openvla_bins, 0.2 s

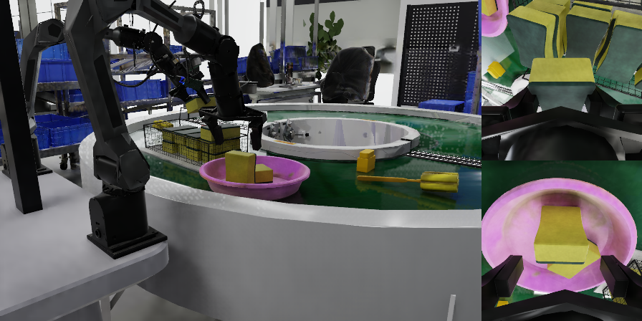R -8 -44 950, 16 83 53, -86 -14 48, 85. L -124 -175 1253, 59 75 30, -62 18 77, 49. Camera 327, 0 -97 -25

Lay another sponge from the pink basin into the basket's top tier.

129 139 133 128 128 128 253 128 128 128 128 128 128 107
